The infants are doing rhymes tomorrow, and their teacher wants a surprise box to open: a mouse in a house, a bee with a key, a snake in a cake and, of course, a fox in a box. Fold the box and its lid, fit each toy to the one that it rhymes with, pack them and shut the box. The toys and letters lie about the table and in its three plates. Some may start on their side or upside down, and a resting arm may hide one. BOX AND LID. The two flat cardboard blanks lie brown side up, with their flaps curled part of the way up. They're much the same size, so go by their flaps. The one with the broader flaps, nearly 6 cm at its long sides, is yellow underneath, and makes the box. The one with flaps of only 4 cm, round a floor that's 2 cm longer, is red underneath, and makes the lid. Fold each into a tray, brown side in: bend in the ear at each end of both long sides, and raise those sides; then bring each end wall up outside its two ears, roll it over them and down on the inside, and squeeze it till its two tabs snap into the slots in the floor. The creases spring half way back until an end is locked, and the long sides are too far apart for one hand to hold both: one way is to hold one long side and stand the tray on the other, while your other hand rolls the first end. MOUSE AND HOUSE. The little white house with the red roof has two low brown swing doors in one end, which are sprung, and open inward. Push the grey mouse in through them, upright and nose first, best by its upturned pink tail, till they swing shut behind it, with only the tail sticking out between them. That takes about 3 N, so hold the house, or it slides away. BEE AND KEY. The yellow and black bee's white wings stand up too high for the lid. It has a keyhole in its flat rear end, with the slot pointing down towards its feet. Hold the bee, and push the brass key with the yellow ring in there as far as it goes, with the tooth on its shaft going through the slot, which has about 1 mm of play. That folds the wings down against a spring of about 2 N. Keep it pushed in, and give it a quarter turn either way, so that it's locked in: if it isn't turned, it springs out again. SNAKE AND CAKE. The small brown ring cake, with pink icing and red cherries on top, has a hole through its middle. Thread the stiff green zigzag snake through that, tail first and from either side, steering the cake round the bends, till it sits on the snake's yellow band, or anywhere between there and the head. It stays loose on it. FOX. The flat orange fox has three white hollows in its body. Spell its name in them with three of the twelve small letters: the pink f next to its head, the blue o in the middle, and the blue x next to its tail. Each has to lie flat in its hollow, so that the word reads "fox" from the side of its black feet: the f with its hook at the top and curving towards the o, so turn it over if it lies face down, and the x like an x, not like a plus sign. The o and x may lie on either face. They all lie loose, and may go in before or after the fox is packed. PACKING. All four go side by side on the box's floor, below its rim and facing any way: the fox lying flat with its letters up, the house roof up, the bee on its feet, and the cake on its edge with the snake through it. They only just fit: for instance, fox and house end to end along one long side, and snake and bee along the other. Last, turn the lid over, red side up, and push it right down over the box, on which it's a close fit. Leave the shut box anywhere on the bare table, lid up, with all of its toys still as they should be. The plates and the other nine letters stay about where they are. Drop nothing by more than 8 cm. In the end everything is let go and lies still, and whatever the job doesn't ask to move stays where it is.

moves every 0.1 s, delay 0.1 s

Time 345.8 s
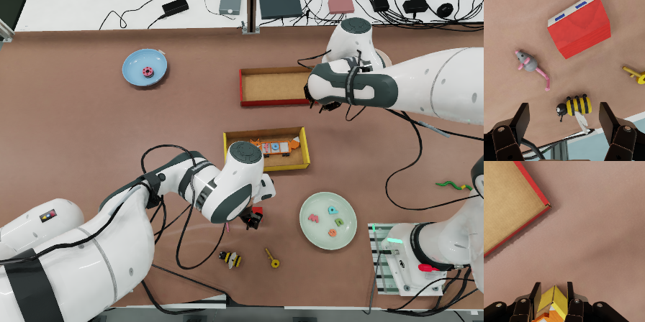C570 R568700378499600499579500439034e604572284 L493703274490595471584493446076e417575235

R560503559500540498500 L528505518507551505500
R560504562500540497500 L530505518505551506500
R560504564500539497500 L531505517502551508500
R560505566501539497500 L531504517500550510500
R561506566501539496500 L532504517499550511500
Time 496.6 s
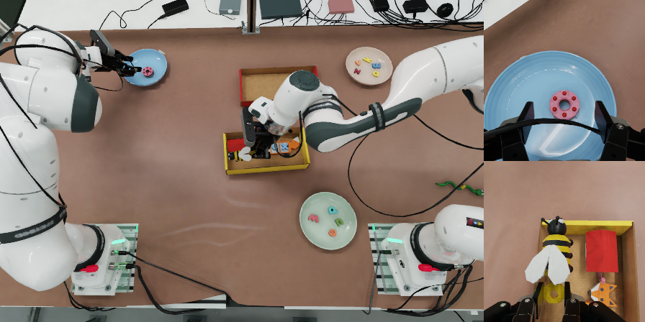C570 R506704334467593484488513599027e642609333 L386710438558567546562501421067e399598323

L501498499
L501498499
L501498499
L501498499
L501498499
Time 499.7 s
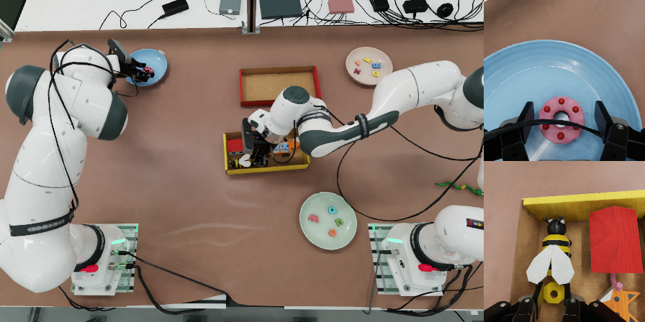C570 R506723333467592479491519598027e643632339 L394726443558567546562500422067e406613328

hold
L499498500
L499498500
hold
hold
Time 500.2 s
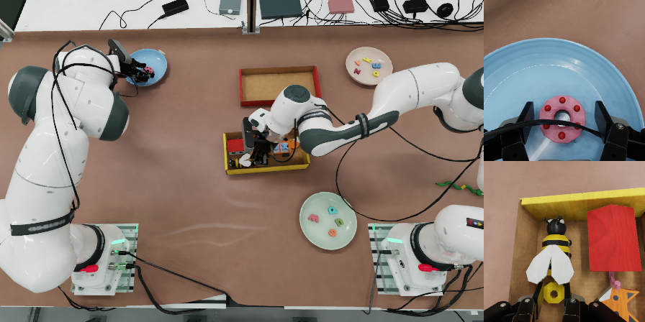C570 R506723333467592478491520598027e643634339 L393726443558567546562500422067e407614328

hold
hold
hold
hold
R500500499500500500514 L500499499500500499460
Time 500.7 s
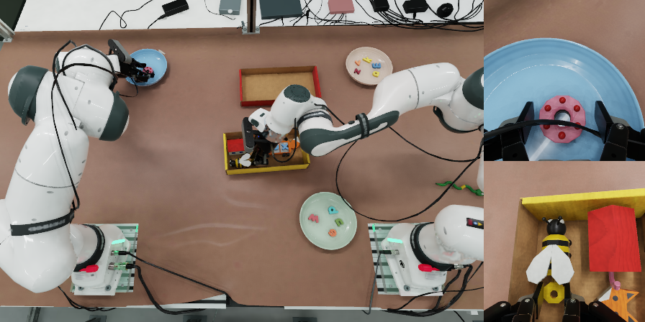C570 R506723333467592478491520598027e644634339 L393726443558567546562500422067e407614328

R500500499500500500513 L500499499500500499460
R500500499500500500513 L500499499500500500460
R500500499500500500506 L500499500500500500460
L500499500500500500460
L500499500500500500460
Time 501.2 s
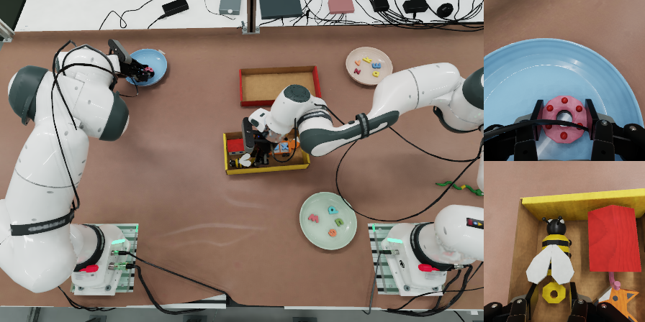C570 R506723333467592478490520598040e644634339 L394726443558567546562500422047e407614328

L500499500500500500460
hold
hold
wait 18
R503491503 L500485499
R506483505 L500470499
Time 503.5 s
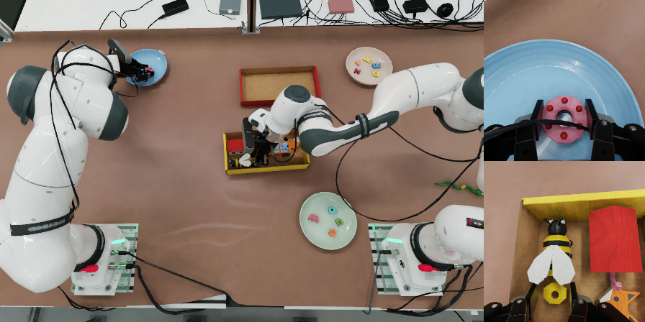C570 R506723333467592478490520598040e644634339 L394726443558567546562500422047e406614328

R509475506 L500456498
R513469508 L499448497
R516463506 L501440490497498499490
R516459504e517486496 L503436484495496497490
R514450502500498497500e515484496 L508450473489492494490
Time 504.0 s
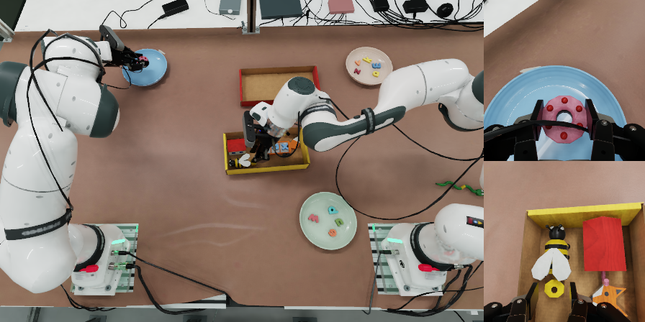C570 R506715335465591479491520598040e646631339 L393709445558567546562500422047e405605324

R511444500 L511466464485489491490
R527451511500499498500 L512483458482487490490
R545462524501500498500 L512494457481487489490
R565479537502501499515 L514499448475482486490
R578490543502502499515 L516500440470477483490e510475471
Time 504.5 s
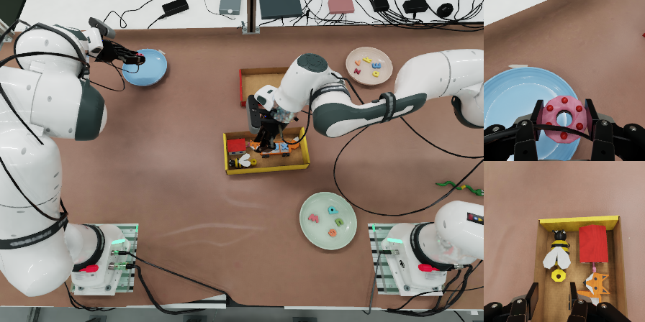C570 R510698338466592479491519598040e651626337 L395697437558569543571482432047e406593316

R582496544501502500513 L518498432465473481490e509471466
R581497541500502500500 L520496426462471481490
R578495539500502500500 L521495424461470481490
R574494537500502500500 L521494424461469481490
R571494537500502501500 L521493425461468482490
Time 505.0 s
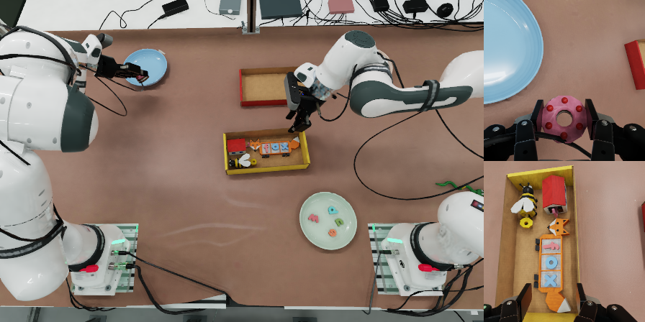C570 R541697359465593485497515599056e676624328 L401699413560574531580443481047e408583305

R570494537e542501471 L520493425460467483490
R570494535499501501500e540502470 L520493425460467485490
R572494534500502501500 L520494426460466487490
R577494525 L520495427460466488490
R580494514500502501500 L521495427459466488490
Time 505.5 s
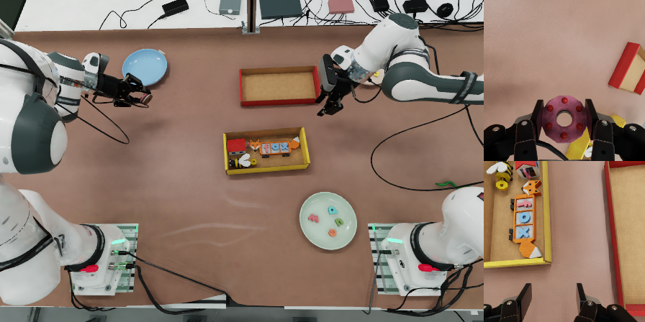C570 R566697374464593488500513599056e691623318 L407699390563575519565436540047e404573293

R583493505500502502500 L521495427459466490490
R583493498500502503500 L519495431462468492490e462475457
R557493493499501503500 L517495447472475493490e477484466
R556493493499501503500e528506457 L518501446470475494490
R557493494500501504500e525507456 L516506442465472496490
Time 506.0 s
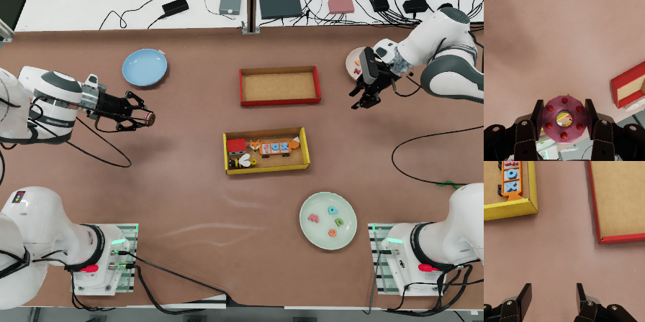C570 R597697380464593492505510599056e705623301 L413697366565575508533463587047e393564278

R568494496500501503500 L513524449468475498490
R578494497500502503500 L508541460475479501490
R583493497500502504500 L502555479486485502490
R582492497501503504500 L502563494493489500490e557536550
R577492485501503505500 L500556502497492498490e563541549
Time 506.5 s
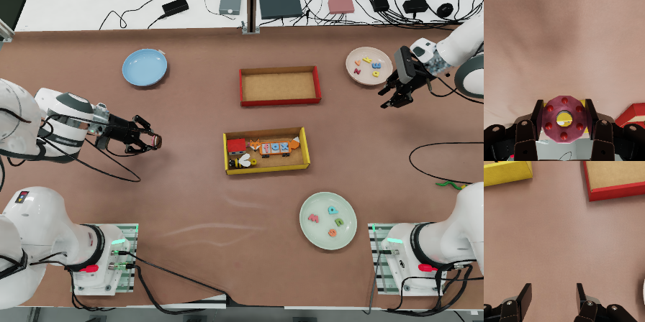C570 R627697381464593495509508599056e714622282 L419708346566575497507498600047e395565278

R572492473501503505500e514510434 L494555504499495500490e568544546
R568492462501502506500e511509428 L489549504499498503490
R566492455501502505500 L489540506500499504490
R567492452502502505500 L493526509501500503490
R566492452502503505500 L495516510
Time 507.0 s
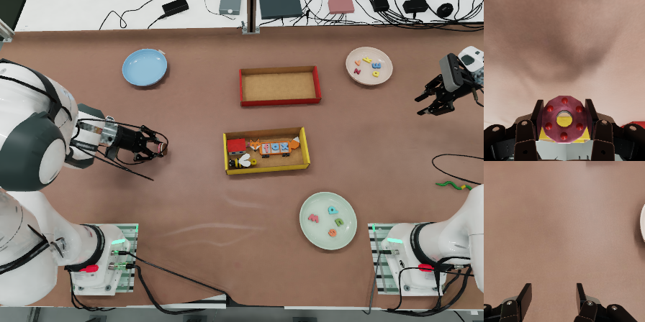C570 R655697374462593498513507599056e718622261 L419721344568573497502502600047e406572289

R565491454503503505500 L496509510
R564491456503503505500e489510435 L496506510503498500490
R561491455503502506500e486510439 L496506510503498500490
R559492453503502505500 L496506509503498500490
R551492443503502505500 L496506507
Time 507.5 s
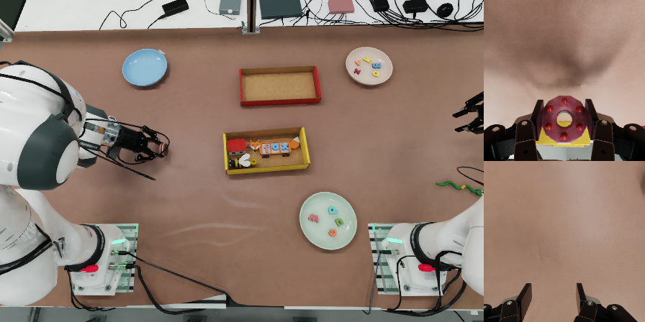C570 R686697355461592503518505598056e714622233 L419723345567574497502502600047e410575290

R543492435503503505500 L495506505
R536491429504503505500e462509430 L496505503
R531491425504503505500e456509430 L497503502
R529491424505503505500
R529491424504503504500
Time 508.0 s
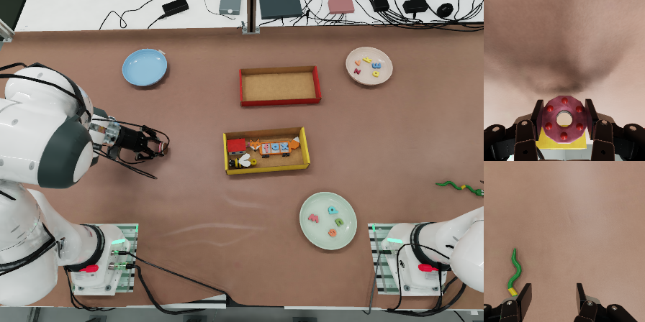C570 R705697330459591506523504597056e702622211 L418726347567575499502500600047e413577292

R529495427505504504500 L501497499
R529498429505504504500e453510456 L502497499
R520521448505502504500e467514469 L502497499
R512544465504501504500 L502497498
R503540484503500504500 L502497498
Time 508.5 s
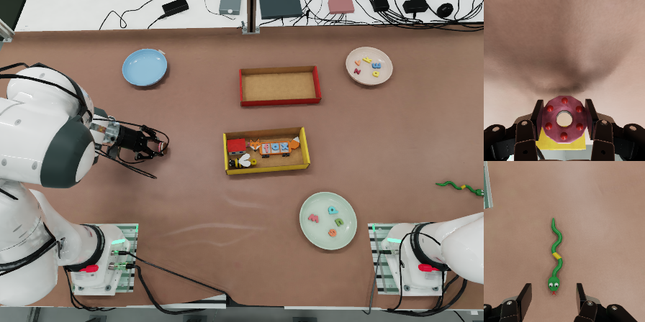C570 R718700302457590511528502596056e685622194 L418726347566575499502500600047e414578292

R500527499 L502497498
R501509506 L502497498
R503501507 L503497498
R504500506 L502498498
R504500505 L502498498
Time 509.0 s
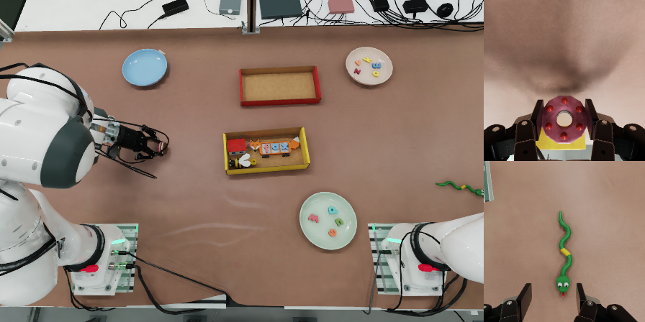C570 R717708299454588512529502596056e684625192 L418726347566575499502500600047e414578292

R504499504 L501498498
R503499504 L501498498
R503498502 L500498499
R502499501
R501499499
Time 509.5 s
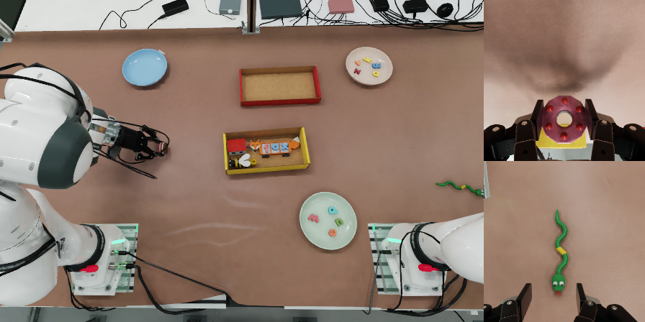C570 R718709301455588513528500596056e684627192 L418725347567574499502500600047e414577291

R500499497
R499500497
R499500497
hold
hold
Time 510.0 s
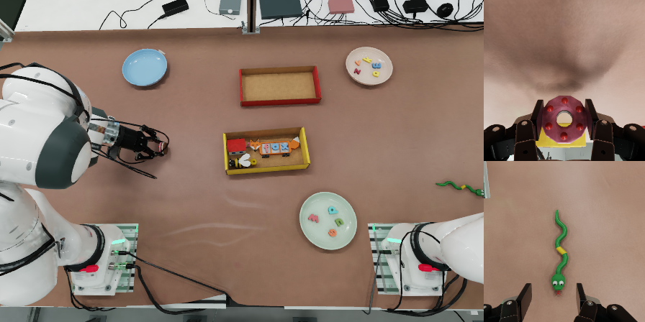C570 R719708300455588514528499596056e684628192 L418725347567574499501500600047e413577291

hold
hold
hold
R498514501 L500501499500501500517
R495527502 L500501499500501500517
R494528503 L500501499500501500517
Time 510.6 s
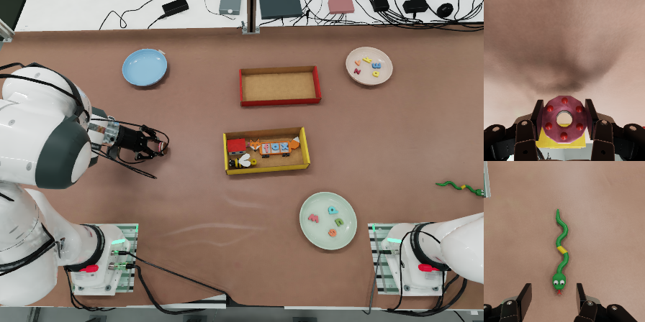C570 R719709300455588513528500596056e684628192 L418725347567574499501500600047e413577291

R492531506e504500503 L500501499500501500512
R493529508e503499502
R493527507502502499500
R494524504
R494520503 L501501499500500504500
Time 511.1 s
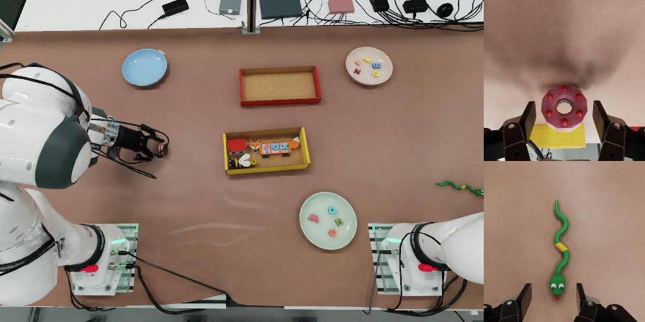C570 R717719301454588512527501596056e687630193 L418725347567574499501500600064e413577291

R494516502 L501501500499500507500
R494514503 L501500500499500509500
R494513503e500493501 L503498499499499510500
R493513503e500492502 L502496500499498513500
R494513502 L502496499498498517500
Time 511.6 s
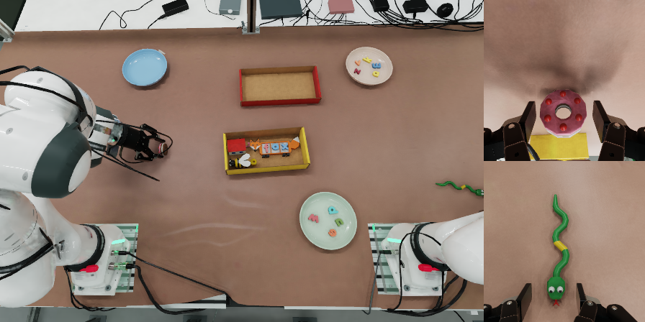C570 R716724302454588513528500596056e687631193 L418726347559581499504498600064e414576287

R495510500 L502496498498497519500
R496507499 L503496498499497520500
R497504498 L502496498499497520500
R498504498 L501497498499497521500
R498503497 L499497499499497515500
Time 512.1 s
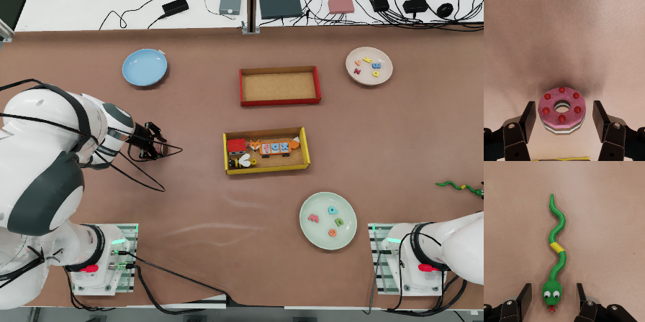C570 R715726303454588514528500596056e688632194 L419726348540592499505499600064e416573278

R498502495 L498498500500496508500
R499501495 L496499501500496504500
R500500496 L493499502499496502500
R500499497 L494499502499496502500
L495499502499496502500
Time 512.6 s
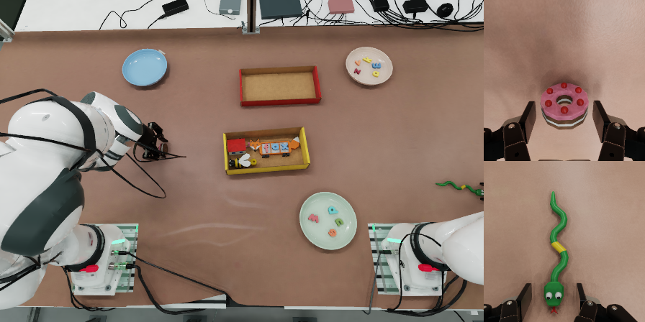C570 R715728302456589513528500596056e688629194 L419725347529596500504499600064e418573273

L497500501499497502500
R499499501
R499499502
R499499502
R499499503 L498501500
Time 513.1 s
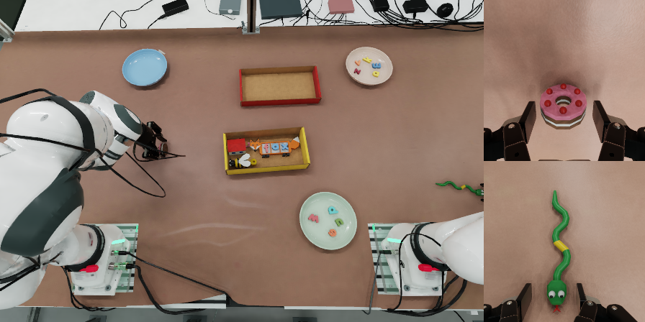C570 R715728301456589513528500596056e687628194 L419725347528596500501500600064e418573273

R499499503 L497501500
R499499503 L497501501
R499499502 L498501501
R499499502 L498501501
R499499502 L499501501
R499499502
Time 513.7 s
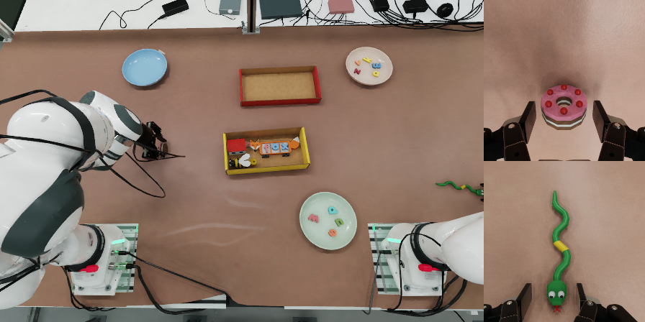C570 R715728301456589513528500596056e687628194 L419725347528596500501500600064e418573273

R499499502
R499499502
R500499502
hold
hold
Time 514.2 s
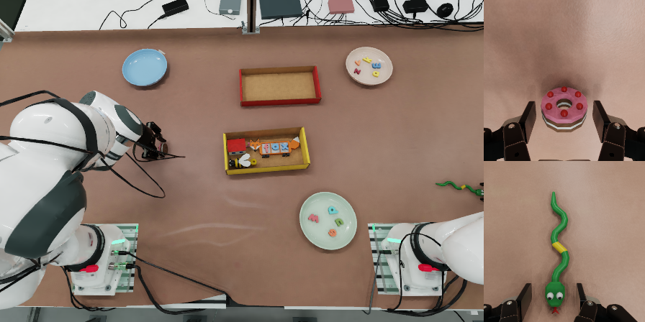C570 R714727302456589514529500596056e687629194 L418725347527596500501500600064e419573272

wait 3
R501501499
hold
R501502499499500501460 L500500500500500499460
R501502499499500501460 L500501500500500499460
R500501499499500501460 L500501499500500499460
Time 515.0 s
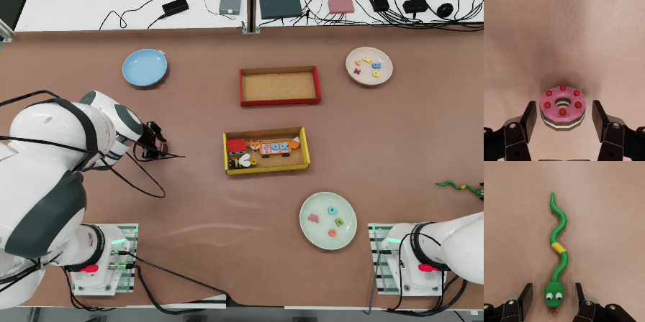C570 R714727302456588514529499596053e687629193 L418725347527596500501500600063e419573272

R500502499499500500464 L500501499500500499460
R500502499499500500477 L500501499500500499460
R500502499499500500477 L500501499500500499460
R500502499499499500477
hold
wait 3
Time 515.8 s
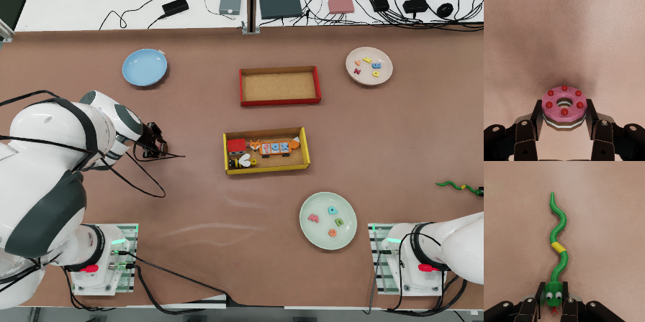C570 R715727302455588514529500596023e687629193 L418725347527596500501500600047e419573272

hold
hold
hold
hold
hold
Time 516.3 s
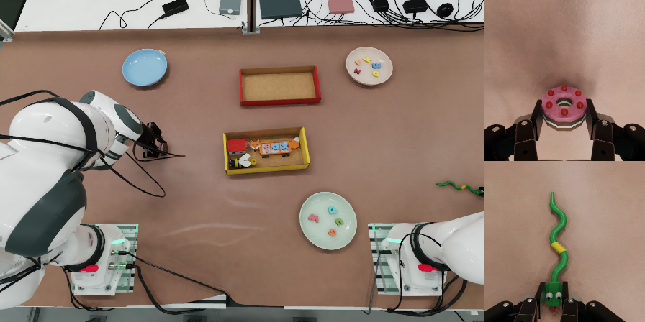C570 R715727302455588513529500596023e687629194 L418725347528596499501500600047e419573273

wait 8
R500502499500500500514
R500502499500500500509
R500502499500500500509
hold
R502499502
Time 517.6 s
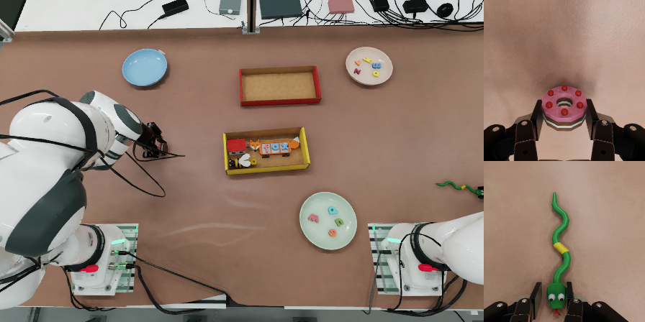C570 R714728301454588513529501596032e688629194 L418725347528596499501500600047e419573273

R503498503
R503497503
R503497503
R503497502
R502498502
R501499501
hold
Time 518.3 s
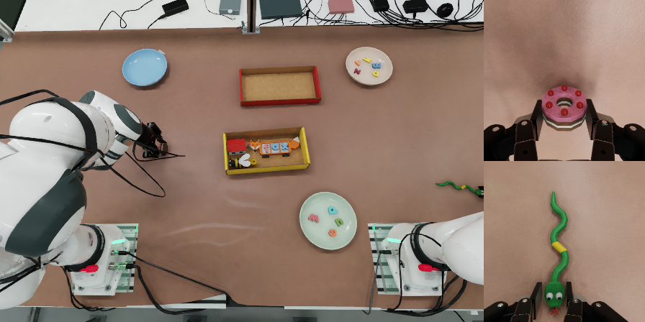C570 R714728302455588513529501596032e688629194 L418725347528596499501500600047e419573273

R500501500
R500502499
R500503499
R500503499
R500503499
R500503499
R500503499
R500503499
R499503499
R499503500
R499502500
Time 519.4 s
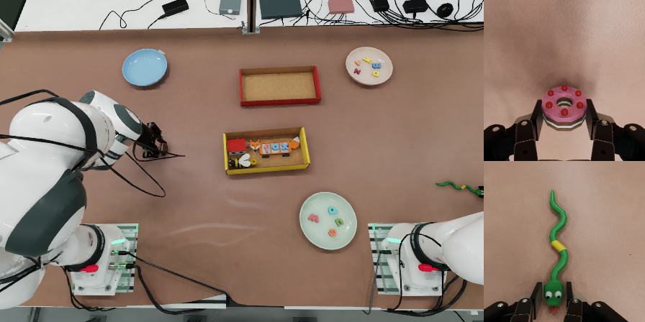C570 R715728302455589513529500596032e688629194 L418725347528596500501500600047e419573273

hold
hold
hold
hold
R499500500500500500468
R499500500500500500468
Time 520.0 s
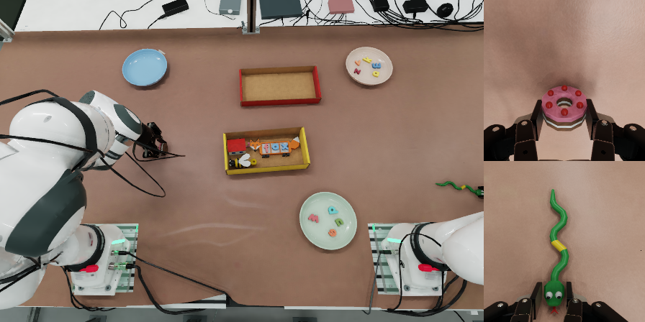C570 R715729302455588513529500596030e688629194 L418725347528596500501500600047e419573273

R499500500500500500470
R499500500500500500476
R499500500500500500476
R499500500500500500476
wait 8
R500485500
R500470500
R500455500
R498445497
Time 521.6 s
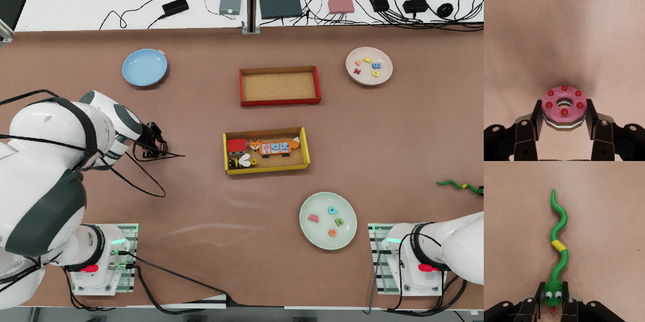C570 R715726303456589514528499596023e687629194 L418725347528596500501500600047e419573273

R495432496
R492423497498501502490
R481435517497500502490
R472451537496498502490
R463473556495496502490
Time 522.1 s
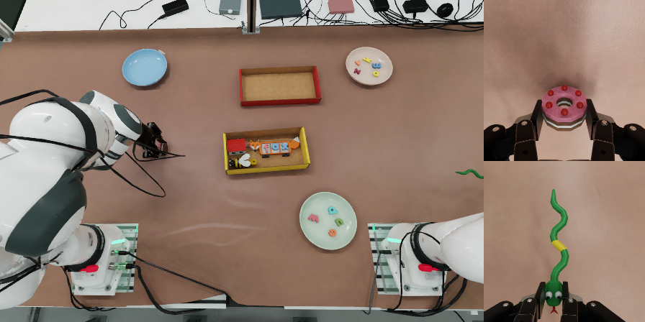C570 R715703308457589517528495596023e686624194 L418725347528596500501500600047e419573273

R459488568495495502490
R460494576495495502490
R462496577495495501490e550476567
R463498572495496501490e544475570
R463498567495496501490
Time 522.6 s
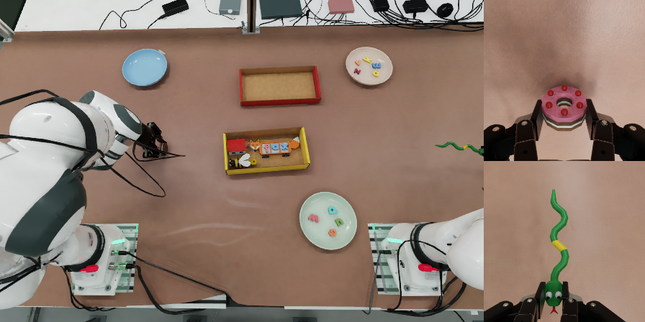C570 R699698334455588513521496598023e700622209 L418725347528596500501500600047e419573273

R457498560495497501490
R450497555496497501490
R445497552496497500490
R442497551496497500490
R442497551496498500490 L500486499
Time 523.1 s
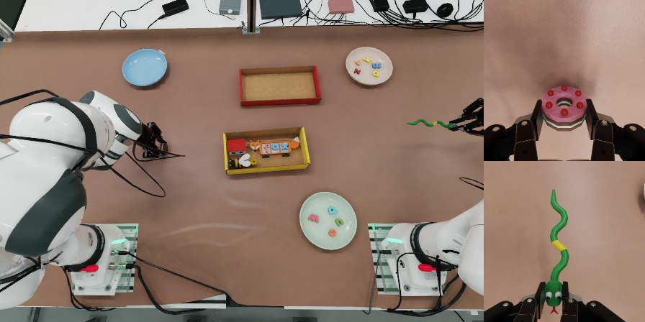C570 R679698357454588509514497599023e713620232 L418725347528596500501500600047e418573272

R442498552496498499490 L500471499
R442499551496497499490 L500456499
R441499549497497498490 L505447496
R437499542497497498490 L515439494498498497490
R433499535497498498490 L521437492496498497490
